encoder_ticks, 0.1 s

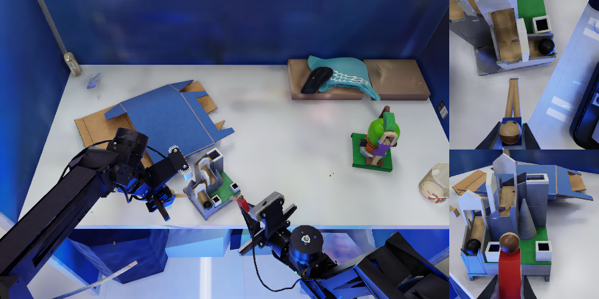R joints 33 101 23 71 -5 -1, 350 -68 93, 79 59 -17, 60 -80 0, 14. L joints -21 104 87 -50 18 41, 380 108 123, 21 -43 -88, -90 -44 1, 14. Camera -6 3 854, 57 -3 -82, -6 -100 0
2418,3199,2309,2850,1988,2033,14,1808,3229,3034,1474,2252,2510,14

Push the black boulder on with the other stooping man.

2451,3198,2281,2886,1999,2034,0,1808,3229,3034,1474,2252,2510,0
